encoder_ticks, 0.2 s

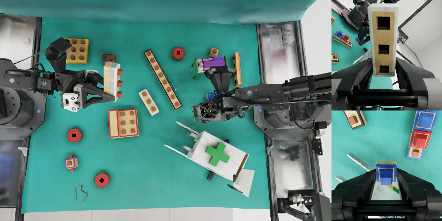R joints 4 -12 47 3 43 83, -28 -186 92, -5 20 -98, 16 -97 -20, 30. L joints 15 -19 65 33 -51 -68, 6 104 241, -17 -99 -1, -69 11 72, 31. Camera -145 -12 826, 18 -5 -98, 0 -100 5
2092,1913,2581,2085,2542,2990,30,2217,1836,2791,2419,1462,1276,31

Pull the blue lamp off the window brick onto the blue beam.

2081,1920,2587,2067,2614,3031,0,2217,1836,2792,2419,1462,1276,0
